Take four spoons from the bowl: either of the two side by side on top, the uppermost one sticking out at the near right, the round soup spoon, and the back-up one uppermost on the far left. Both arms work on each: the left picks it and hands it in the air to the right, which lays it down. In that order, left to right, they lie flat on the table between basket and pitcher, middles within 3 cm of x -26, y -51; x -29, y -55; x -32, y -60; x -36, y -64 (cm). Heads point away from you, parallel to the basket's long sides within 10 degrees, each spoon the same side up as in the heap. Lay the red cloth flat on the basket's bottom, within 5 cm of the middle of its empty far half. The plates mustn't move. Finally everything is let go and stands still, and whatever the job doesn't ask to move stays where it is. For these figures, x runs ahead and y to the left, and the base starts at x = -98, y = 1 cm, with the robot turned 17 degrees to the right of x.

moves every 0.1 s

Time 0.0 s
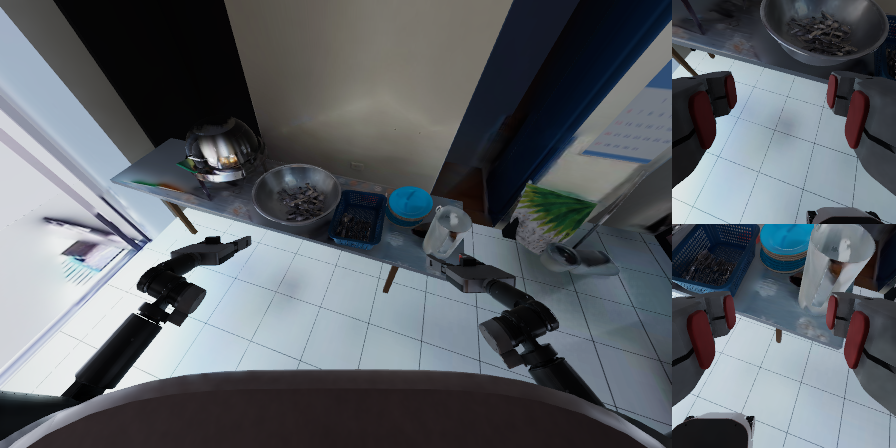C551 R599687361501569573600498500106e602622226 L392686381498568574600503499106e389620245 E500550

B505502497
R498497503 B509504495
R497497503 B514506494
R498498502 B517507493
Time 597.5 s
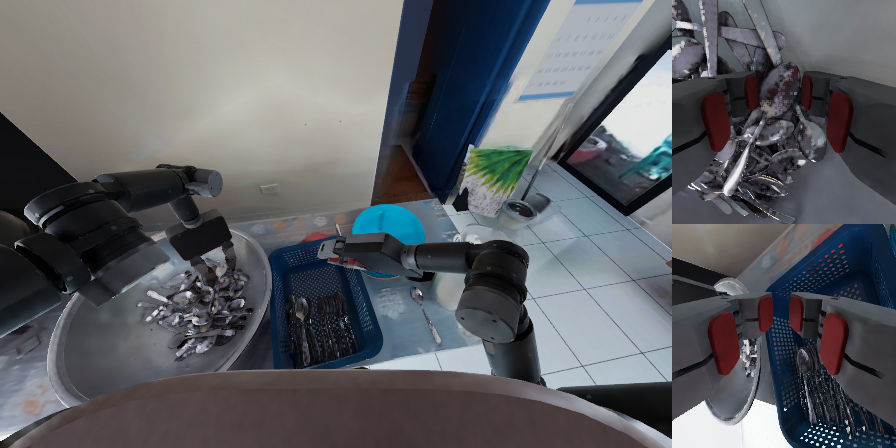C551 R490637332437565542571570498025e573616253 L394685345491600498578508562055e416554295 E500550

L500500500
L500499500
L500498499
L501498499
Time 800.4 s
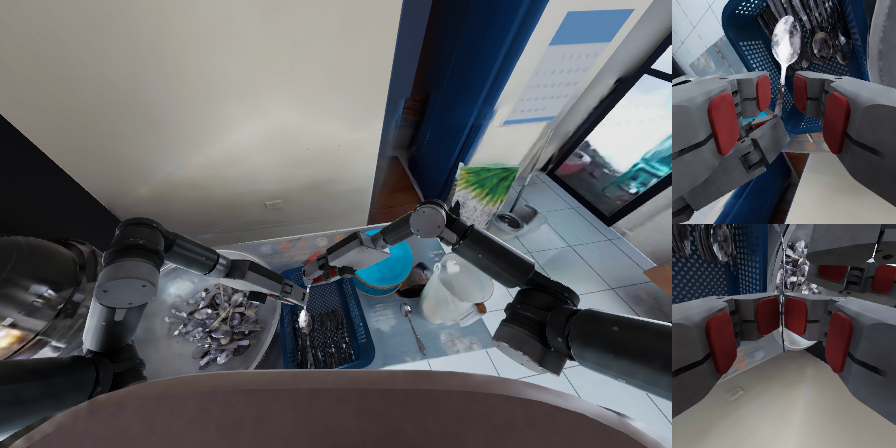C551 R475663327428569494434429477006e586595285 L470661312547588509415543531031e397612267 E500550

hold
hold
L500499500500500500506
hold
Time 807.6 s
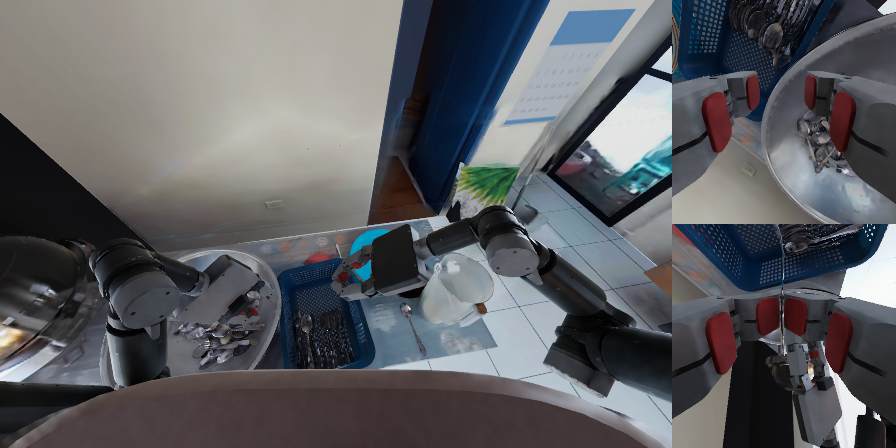C551 R496651319430571504492497400006e610602278 L442668310521596519429528436059e417616254 E500550

R506498497508493499500 L490507499497492501500
R508498497509492499500 L489508499497490501500
R505499499505495500500 L494504499499494500500
R505501498505496500500e501504495 L493505499498495500500e493502499
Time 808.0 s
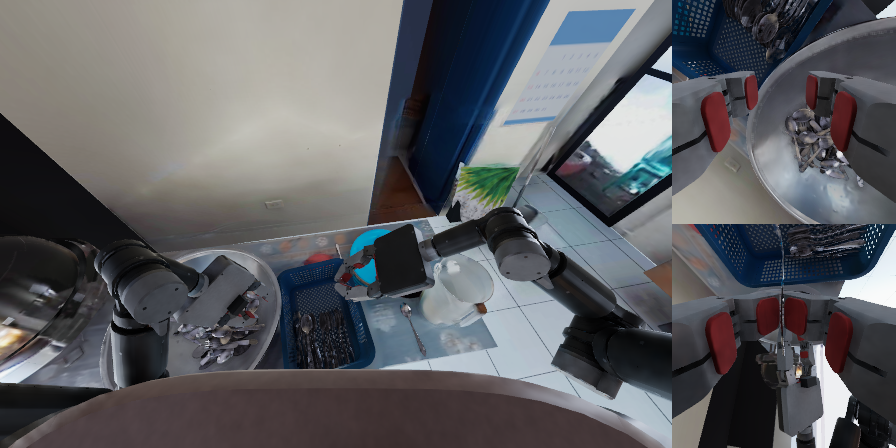C551 R499651318430571505501508400006e613602277 L439671309518597517436525427062e417617253 E500550

R507501497508493499500e502505493 L490507499497492501500e492502500
R508501496508492499500 L488508499498491502500
R505500498505496499500 L493505499499495501500
R505501498505496499500 L493505499498494500500
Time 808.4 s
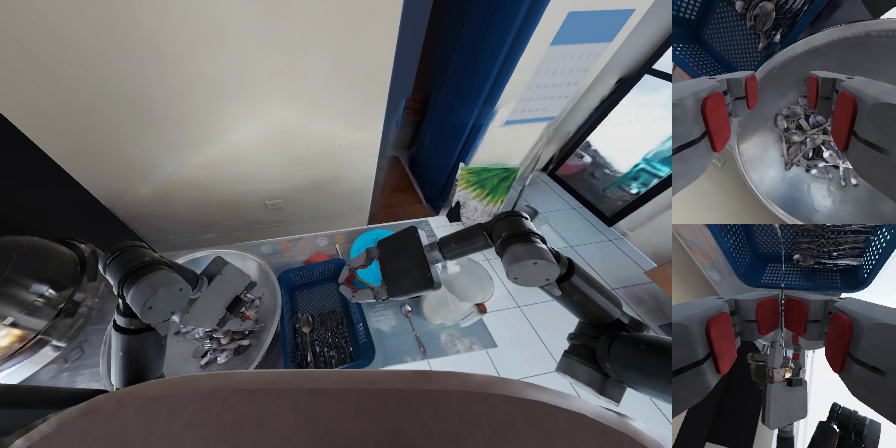C551 R502651318430572506510518402006e614603275 L435673309515597517444522420059e415617252 E500550

R507502497507494499500 L491506500498492501500
R508503497507494499500 L491507499498493501505
R506503498506495499500 L493506499498494500500
R506502498506495499500 L493505499498494501500
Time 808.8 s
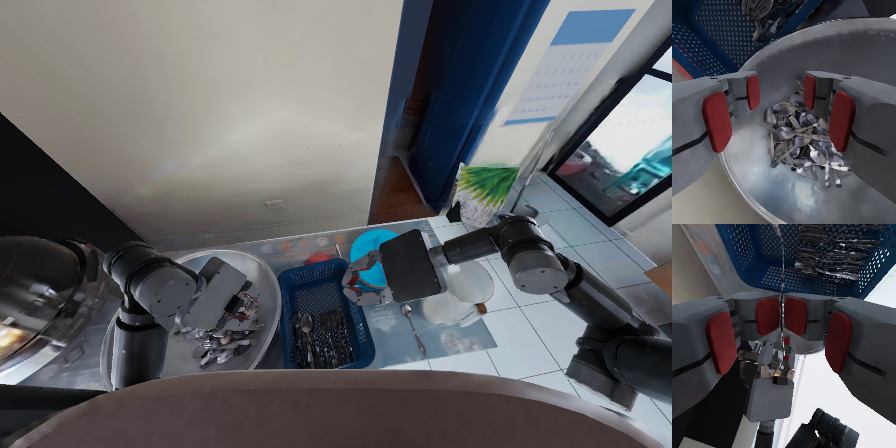C551 R504652316431572507518527406006e617603273 L432676309512598515452519414059e414618252 E500550

R506502497505495499500e502505493 L493504499498494501507
R505502498504496500500e500505493 L494504499498495500500e493501501
R504501498504497500500 L495503500499496500500e492501501
R504501498504497499500 L494503500499496501508
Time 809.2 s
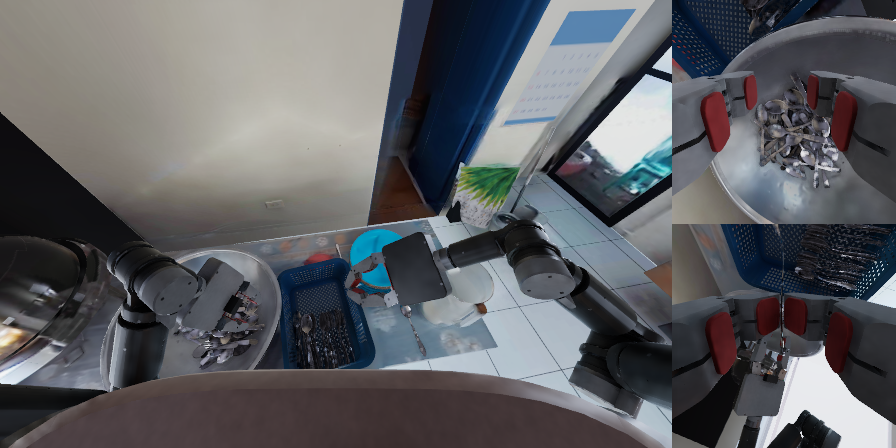C551 R506653316431572508524533409006e618605271 L429678308511598514458517411061e413618252 E500550

R503502498504497499500 L496503500499496501500
R503501499503498500500 L497502500
R503501499502498500500 L497502499499498500505
R503501499502497499500 L496502499499497500500
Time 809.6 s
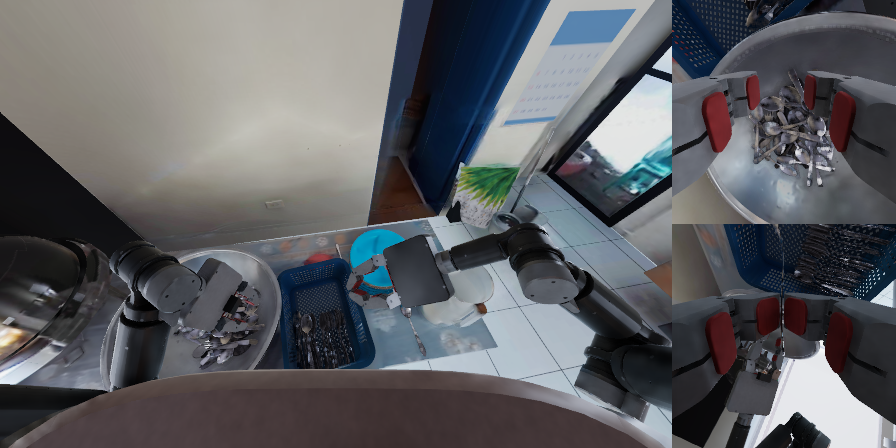C551 R507654315431572508528537411006e620605270 L427679308509599513462516409059e413618252 E500550

R502501499502498500500 L497502500499497500500
R502500500503498500500e500503495 L498502500499497500500
R503501498 L497502500
R501500499501499500500 L498501500500498500500e494501501
